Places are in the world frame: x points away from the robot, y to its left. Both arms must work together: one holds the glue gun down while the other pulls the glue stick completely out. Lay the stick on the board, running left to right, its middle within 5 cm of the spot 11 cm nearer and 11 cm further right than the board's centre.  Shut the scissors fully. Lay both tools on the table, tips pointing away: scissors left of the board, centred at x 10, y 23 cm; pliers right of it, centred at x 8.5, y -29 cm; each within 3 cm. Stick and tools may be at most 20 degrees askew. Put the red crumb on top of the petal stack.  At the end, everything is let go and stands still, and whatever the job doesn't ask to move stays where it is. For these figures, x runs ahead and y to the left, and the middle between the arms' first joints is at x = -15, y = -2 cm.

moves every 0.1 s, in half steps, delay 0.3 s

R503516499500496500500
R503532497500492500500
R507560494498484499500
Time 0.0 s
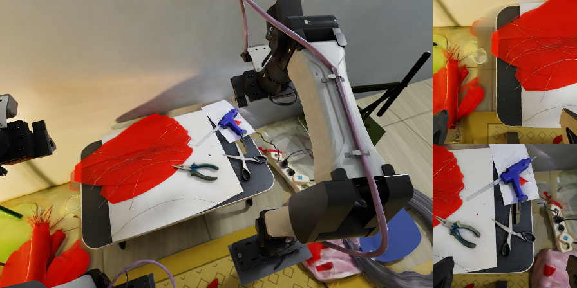C553 R522599360483587547595502532090 L402600317485588545594499535090

R507570492500480500500
R506560496504478501500
R503558499506476500495
R502560501508474501495
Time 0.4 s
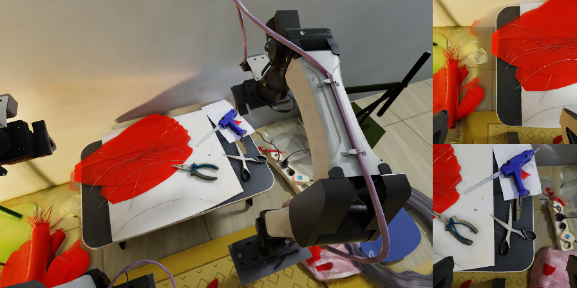C553 R524606359482588543594502535090 L402600317485588545594499535090

R503572497508472501500
R500550500507476503500
R499548502507476503500
R500552504509474504500
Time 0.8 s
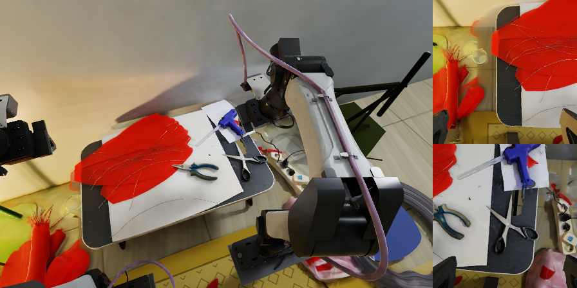C553 R526619357479589540590501544085 L402600317485588545594499535090

R503572497506472502500
R501552498506478502500
R497550501506476502494
R499560502506474502494
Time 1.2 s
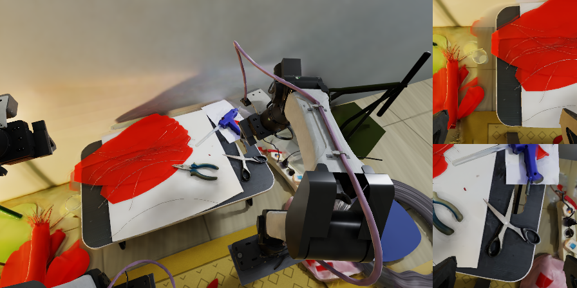C553 R527630357476590537585501552085 L402600317485588545594499535090

R503580497501474503500
R501564496501478503500
R500550500503478503500
R497542501505480504500
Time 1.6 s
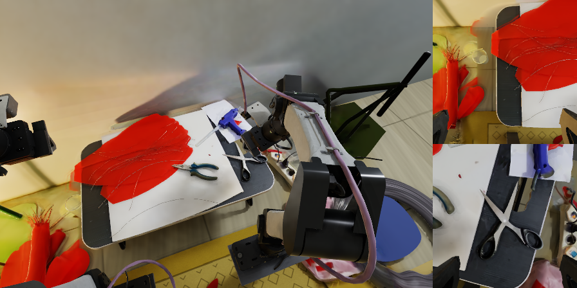C553 R529641356473590535580500561080 L402600317485588545594499535090

R499546497502482505500
R496544494500484504500
R495534496500486504500
R494522498500488504500
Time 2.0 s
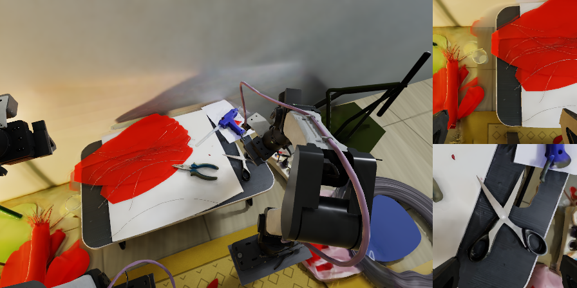C553 R530650356471590533574499567080 L402600317485588545594499535090

R495520496500490506500
R495520491498492506500
R494522489497492507500
R493522486495492507500
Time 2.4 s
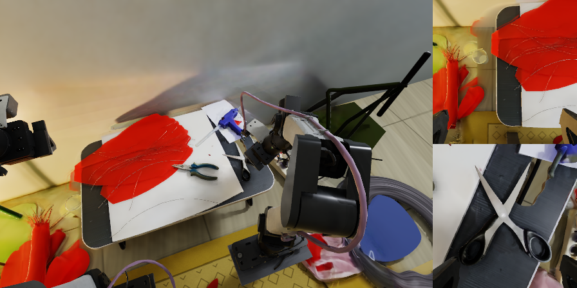C553 R531655356470590532570498571080 L402600317485588545594499535090

R494522489495492507500
R492520488495494507500
R492514488495496507500
R492508488495498507500
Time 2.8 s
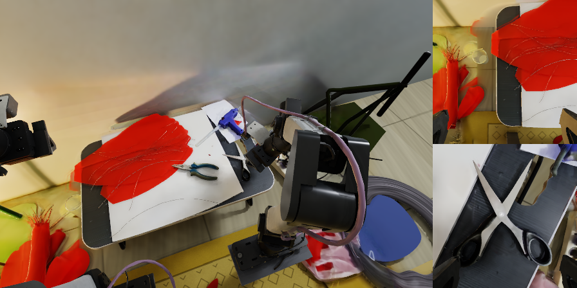C553 R531657356469590532568498573080 L402600317485588545594499535090

R492506488495498507500
R490506487495498507500
R491506486495498507500
R493506486495498507500
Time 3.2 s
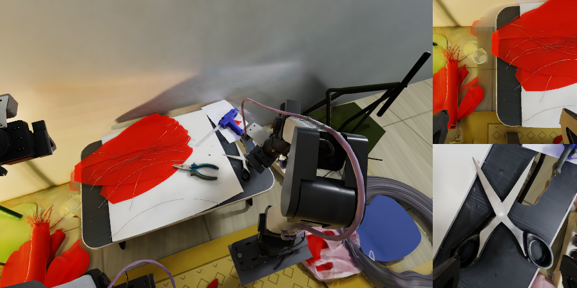C553 R531659356469590531567497574080 L402600317485588545594499535090

R496504490496500505500
R496502494
R496502494
R498502495
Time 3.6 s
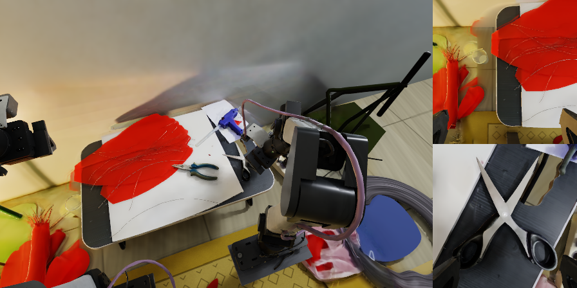C553 R531659356467589531566499575080 L402600317485588545594499535090

R500502496
hold
hold
hold
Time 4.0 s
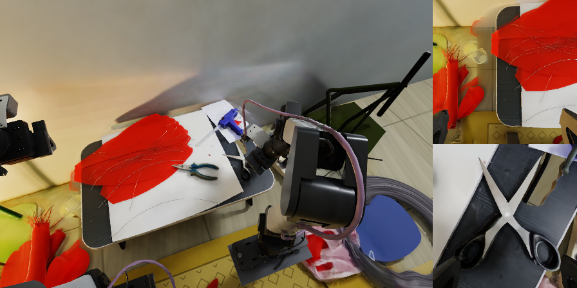C553 R531660355466589530566500575080 L402600317485588545594499535090

R500510500
R501520498
R501532498500502500495
R501538503503502499495
R503534508505502498500
R504528512507504499500
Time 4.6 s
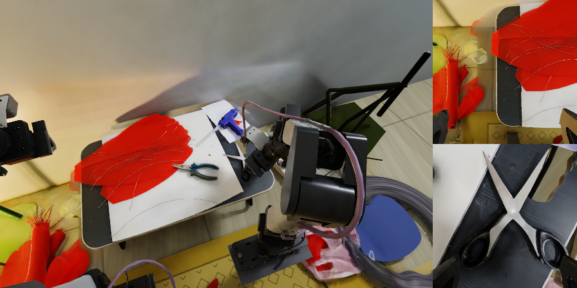C553 R530662353466590528566502575079 L402600317485588545594499535090

R504518517508504497500
R504508517507502499500
R504500517507502499500
R505498515505502498500
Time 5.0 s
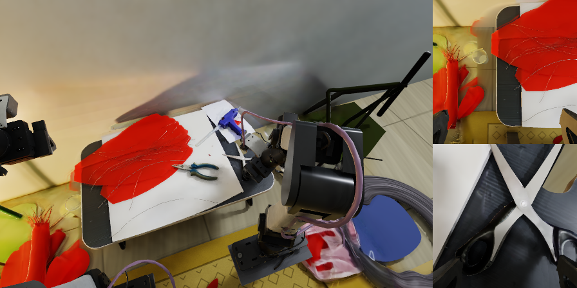C553 R530668351465590527567504574075 L402600317485588545594499535090

R504498512
R503506510
R503512508
R502516505
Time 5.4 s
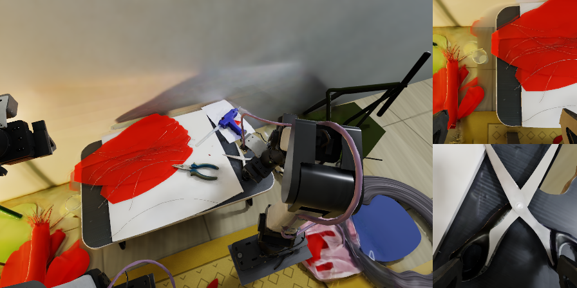C553 R530669352466590528567502574075 L402600317485588545594499535090

R502518501
R501522496
R502528490
R501526486494502500500
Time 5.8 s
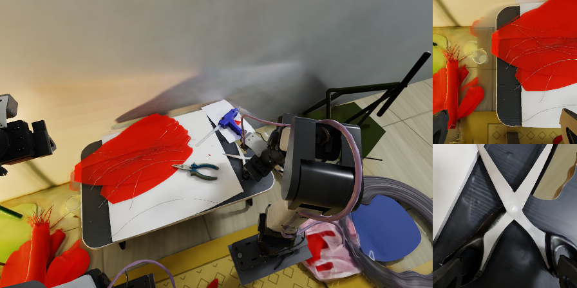C553 R530669355466589531567500574075 L402600317485588545594499535090

R502526479490502498500
R501524475488502497500
R502524473486502497500
R500524472486502499500
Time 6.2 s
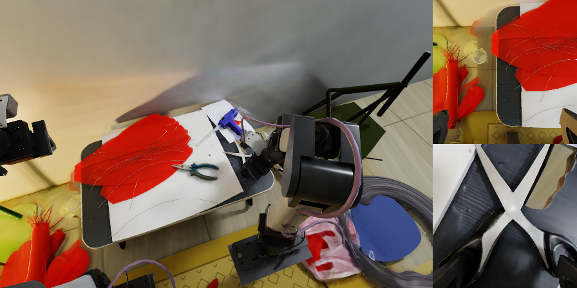C553 R530669357465587535567496574075 L402600317485588545594499535090

R503524471486502499500
R503524471486502499500
R501524470486502499500
R501524470486502499500
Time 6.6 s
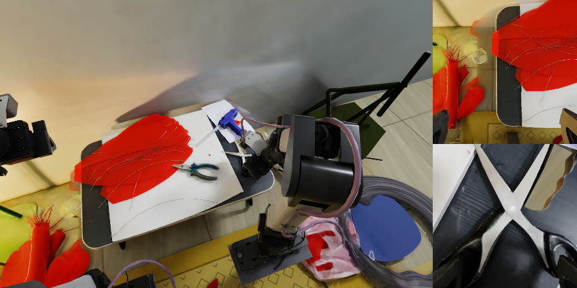C553 R530669358465587536567496574075 L402600317485588545594499535090

R501524470486502499500
R501524470484502498500
R501524470484502498500
R501524470484502498500
R501516477484500498500
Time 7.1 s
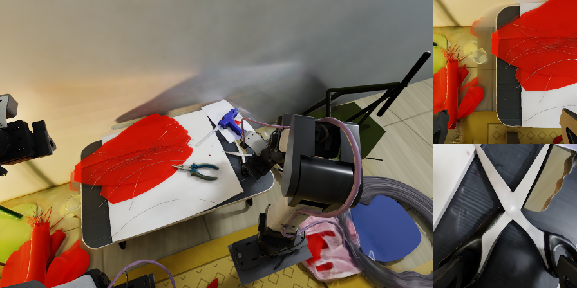C553 R530670358465586536567496574075 L402600317485588545594499535090

R500508483484498498500
R502502490484496498500
R501498496486494497500
R502496501489496496500
R502496505493496497500
R502496505495496496500
R502496505497498497504
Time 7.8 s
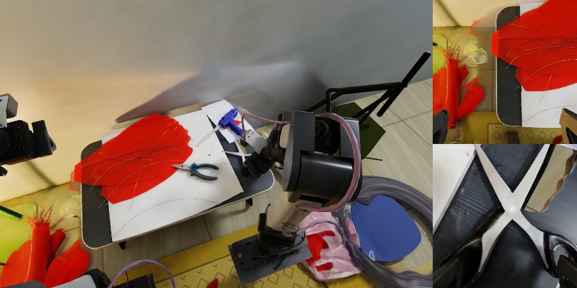C553 R530669358464588533566499575075 L402600317485588545594499535090

R501496503
R501496503
R501496503
R503496503
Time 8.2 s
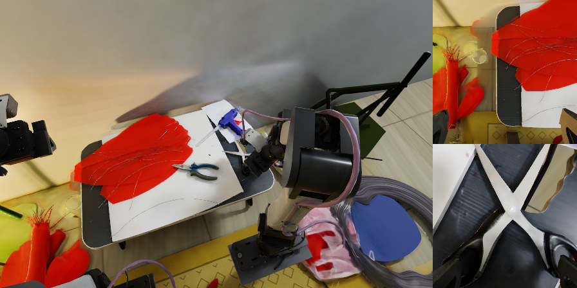C553 R530669358464588530566501575077 L402600317485588545594499535090

R503496503
R501496503
R501498503
R500498504
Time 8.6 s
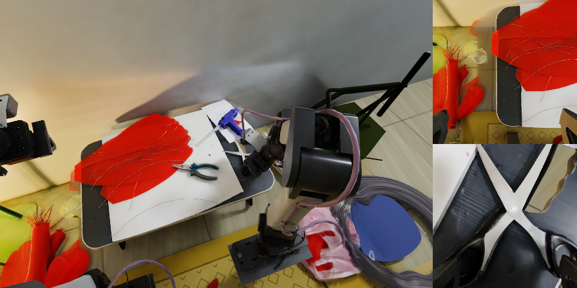C553 R530669358464589530566501575078 L402600317485588545594499535090

R500496504
R500496504
R500498504
R500496504
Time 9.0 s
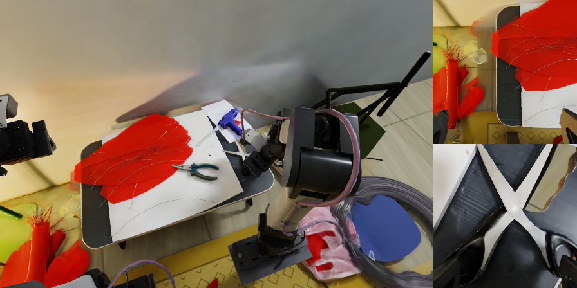C553 R530669358465589529566501575078 L402600317485588545594499535090

R500498504
R500498504
R500498504
R500498504
R500498504
R500498504
R501498507
R502498512500498500500
R501498509
R500500504
R499508497
R500514496
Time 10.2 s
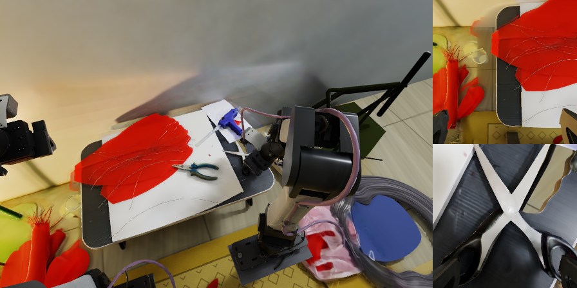C553 R531668360466589529565500576078 L402600317485588545594499535090

R500518496
R499522493
R499522493
R498526488
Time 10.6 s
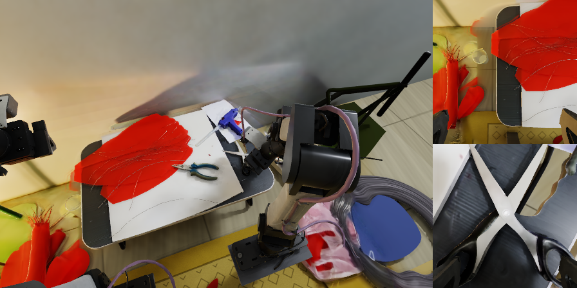C553 R531669360465589529565500576078 L402600317485588545594499535090

R499524487
R500524485
R500524483
R501524481494502498500
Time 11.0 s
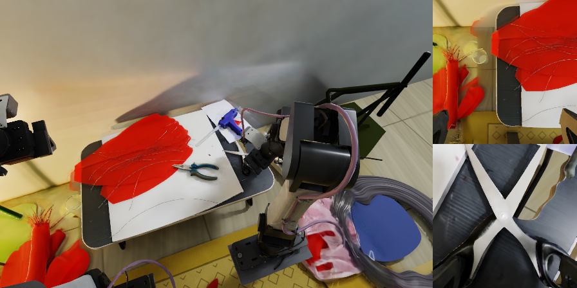C553 R531670361465589530565500576078 L402600317485588545594499535090

R501524481494502498500
R502524479494502498500
R502518484494502498500
R503518482493502497500
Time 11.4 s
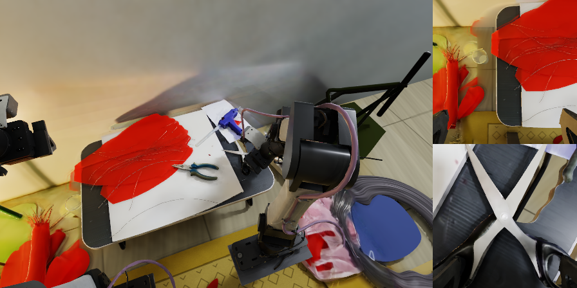C553 R530670362464588531564499576078 L402600317485588545594499535090

R504518480491502496500
R504518478491502496500
R504518478491502496500
R504518478491502496500
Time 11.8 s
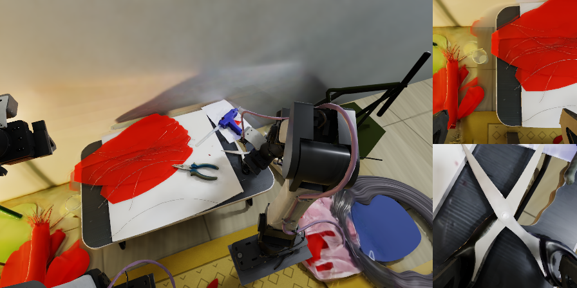C553 R530670362463587532564499577078 L402600317485588545594499535090

R504518480491502496500
R506516481491500496500
R506516481491500496500
R506516481491500496500
R505510483491498496500
R506504485491494496500
R505500487491490496500
R506494491491488496500
R504494491493490497500
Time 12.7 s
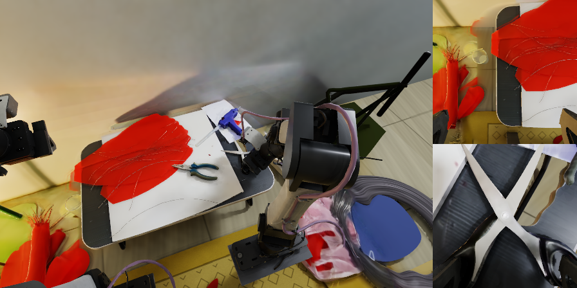C553 R530670362463587533564499577078 L402600317485588545594499535090

R504494491494494498500
R503500493
R503504493
R503510493
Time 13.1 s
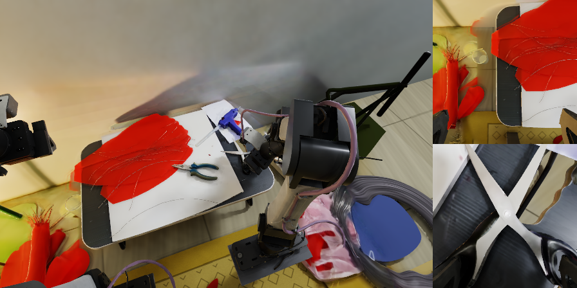C553 R530670362463588529561499580078 L402600317485588545594499535090

R504514491
R504514491
R504514491
R504512489
R503512488
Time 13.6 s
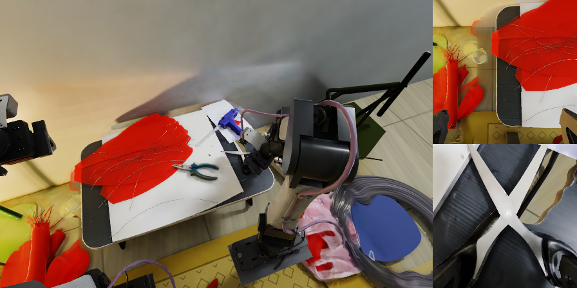C553 R530671361463588529560499580078 L402600317485588545594499535090

R503512486
R504512489
R505512487
R504512489
R504512489
R504512489
R504512489
R504512489
R504512489
R508508486494500498487
R510506485494500498487
R517506483495500496479
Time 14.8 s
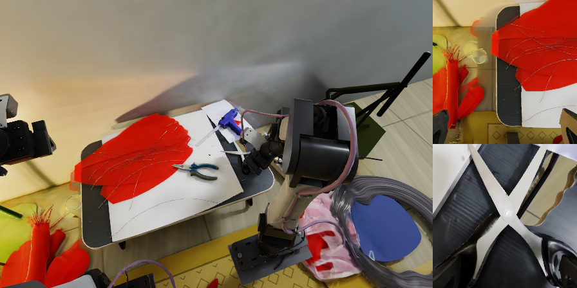C553 R530671362462588529560500580078 L402600317485588545594499535090

R522506483495500496485
R525506482495500496478
R520502482496500499486
R520502482496500499479
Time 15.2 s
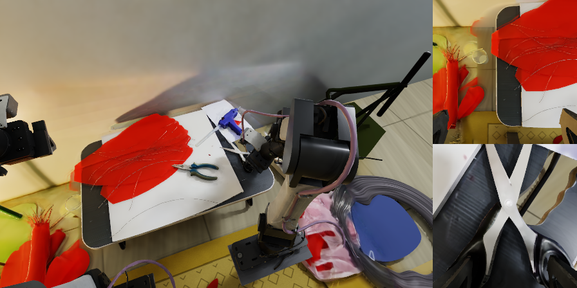C553 R530671361462588528559500580056 L402600317485588545594499535090

R520502482496500499486
R515502484496500499492
R512504487
R508504486
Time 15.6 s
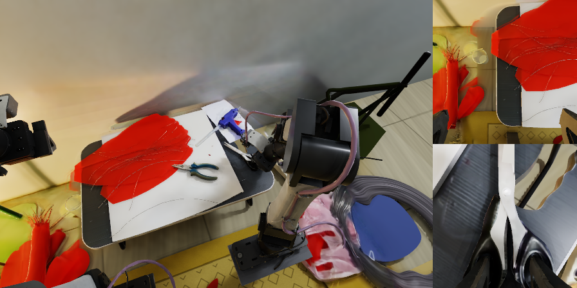C553 R533671360462588528559500580029 L402600317485588545594499535090

R508504486
R508504486496502499475
R508504486496502499475
R507504488496502499476
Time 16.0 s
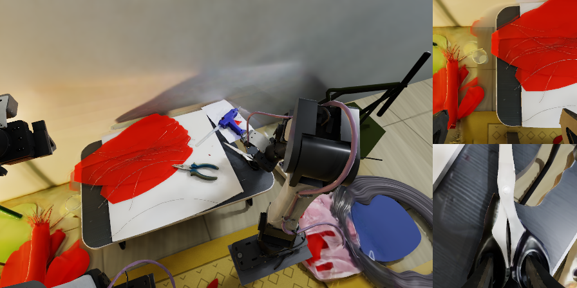C553 R534671360462588528559499581026 L402600317485588545594499535090

R507504488494502498477
R507504488494502498477
R507504488
R505504487
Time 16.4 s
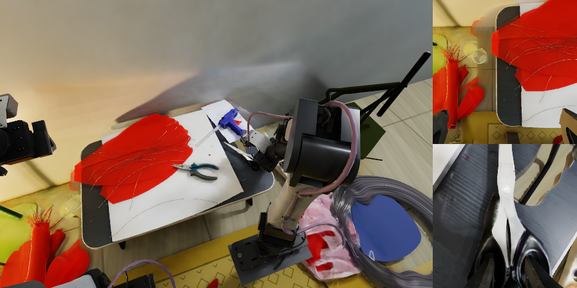C553 R534671360462588529559500581024 L402600317485588545594499535090

R504504489
R504504489
R503504488
R503504488
R502504490
R501504492
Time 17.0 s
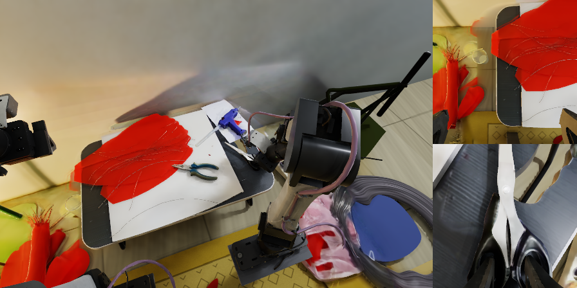C553 R534671359462588529559500580024 L402600317485588545594499535090

R500504494
R500504494
R500504494
R500504494
R500504494
R500504494
R500504494
R499504493
R499504493
R500498494
R499492493
R498486495
R497480497
R495460502
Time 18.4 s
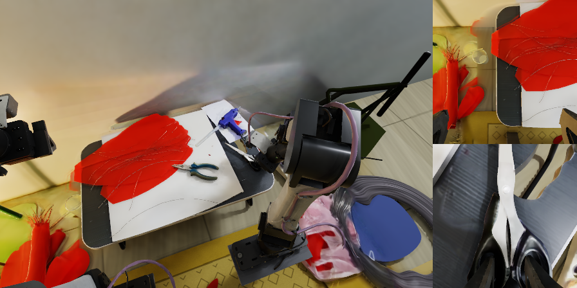C553 R535671359463589528559499580024 L402600317485588545594499535090

R494440509
R493424519509498506490
R490410535517498507490
R490424541519498507490
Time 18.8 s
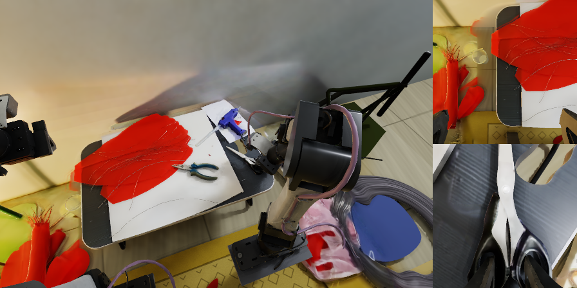C553 R536671354466591522560503580023 L402600317485588545594499535090

R487444538518498509490
R486460535515498510490
R487464538517498511490
R487462542520498510490
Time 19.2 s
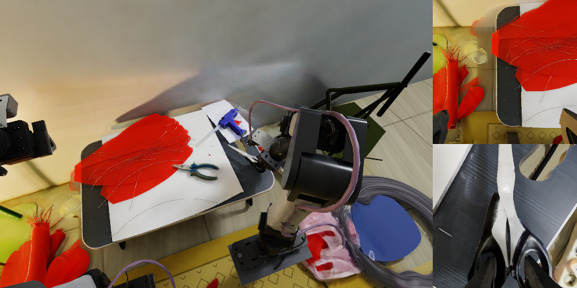C553 R537664353468592520560503580023 L402600317485588545594499535090

R488462547522498509490
R487466542520498510490
R487472533518498509490
R487482523512498509490
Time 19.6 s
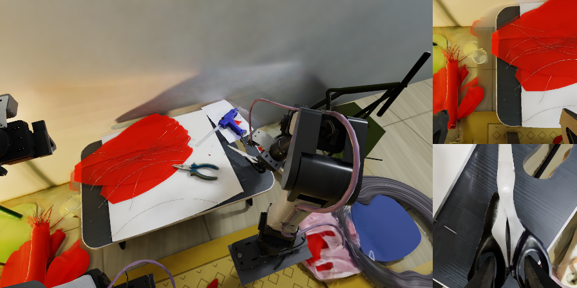C553 R537663353467592520560504580023 L402600317485588545594499535090

R490490513507498505490
R495494507
hold
hold
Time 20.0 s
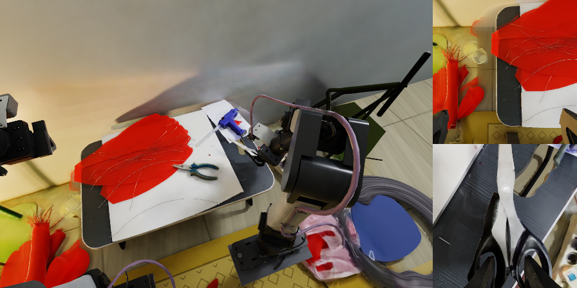C553 R536660357464590526560501580023 L402600317485588545594499535090

hold
hold
R490500494500502500490
R478502489500504500490
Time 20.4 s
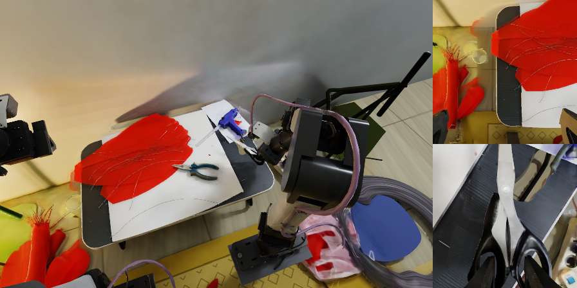C553 R535659358463589527559500580023 L402600317485588545594499535090

R452502474500508500490
R432510460496510500490
R445514461494512500490
R450516463493516497490
R448518464493520497490
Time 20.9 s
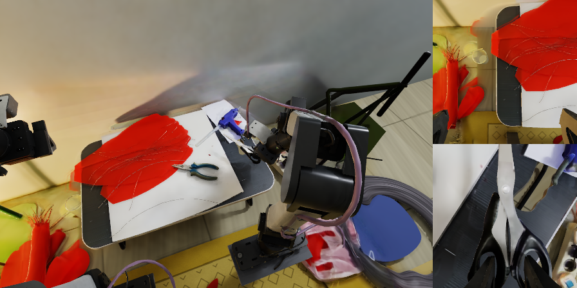C553 R530658357463588529559498580023 L402600317485588545594499535090

R435518457493520495490
R457516468493520495490
R462516472494524493490
R457518472494526493490
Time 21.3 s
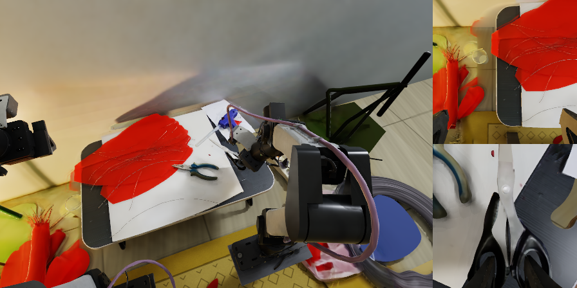C553 R518657351462588529560500580023 L402600317485588545594499535090

R441518464496526494490
R462516476498524495490
R466516482500528494490
R460516482500530494490
